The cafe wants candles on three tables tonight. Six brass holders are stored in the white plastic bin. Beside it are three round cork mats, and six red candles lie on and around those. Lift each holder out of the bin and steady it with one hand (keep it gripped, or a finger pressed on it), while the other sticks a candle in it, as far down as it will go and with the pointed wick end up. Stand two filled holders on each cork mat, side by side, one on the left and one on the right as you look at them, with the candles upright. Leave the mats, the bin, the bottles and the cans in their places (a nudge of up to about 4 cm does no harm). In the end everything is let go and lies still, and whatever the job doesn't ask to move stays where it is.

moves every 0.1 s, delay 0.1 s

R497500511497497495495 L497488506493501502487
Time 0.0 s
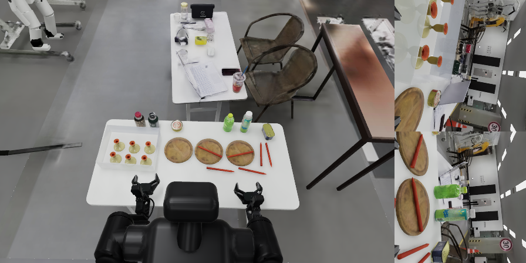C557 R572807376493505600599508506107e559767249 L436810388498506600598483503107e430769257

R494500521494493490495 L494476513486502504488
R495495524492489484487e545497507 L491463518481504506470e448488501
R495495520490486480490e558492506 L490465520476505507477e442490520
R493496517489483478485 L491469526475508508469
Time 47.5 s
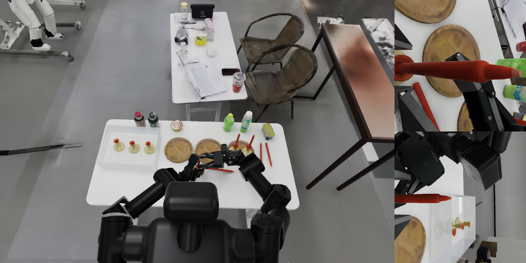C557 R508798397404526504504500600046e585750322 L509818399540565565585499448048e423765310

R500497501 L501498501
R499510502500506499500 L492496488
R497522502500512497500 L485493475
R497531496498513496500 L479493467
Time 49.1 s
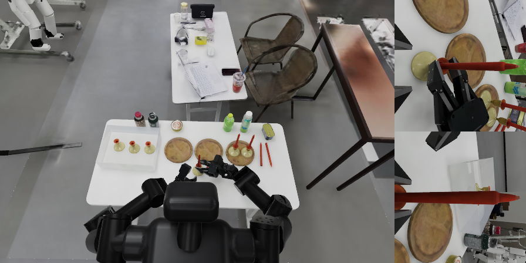C557 R506816398413534536538500593034e587756312 L498810381540564565585500448048e408764297

hold
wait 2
R501490501500504500490 L486498509
R502479502500507500490 L472496519
R511473513501510500490 L458494530500498501500
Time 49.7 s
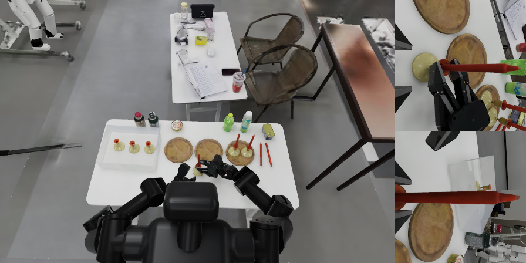C557 R506814399415535539541500591034e589755312 L495810382541565564585499447048e406762298

R520474526501514500490 L453493535
R528482537501516501490 L449493537501497501505
R531488542501516501490 L448493538502497501505
R533493545501516500490 L449493536501497500505
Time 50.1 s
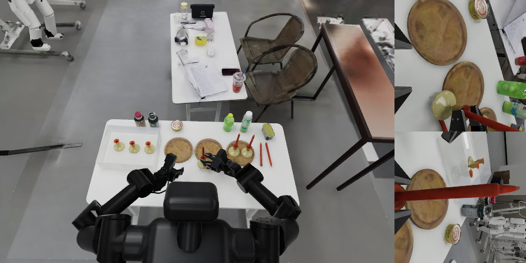C557 R517808411426535557561500579034e593753310 L475807397539565565586499449052e397756301

R533490547501516501490 L448493537
R530491543501516501490 L448492538501497501500
R527492539501516500490 L448492538501497502500
R519500529501516500490 L449491537
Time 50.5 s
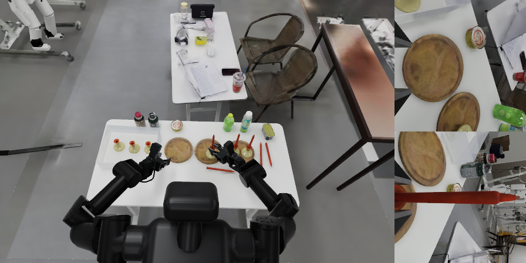C557 R529807427441536572578500563034e590753313 L456805410538565566587498451054e392750305

R513507521502516501490e481511499 L448491537501497501500
R504512510501512501490e481513496 L450491536501497500500e498491512
R501514503500509502490 L455492533501497500500
R501510502501505501490 L463493528
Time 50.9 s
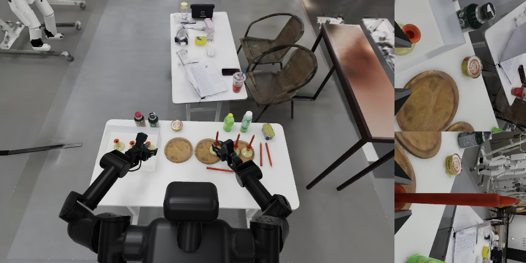C557 R533812433455535582588500548034e584756313 L437803424536565567589499454054e390745309

R500507501 L470493524
R500502502 L483495514
L494498506
hold
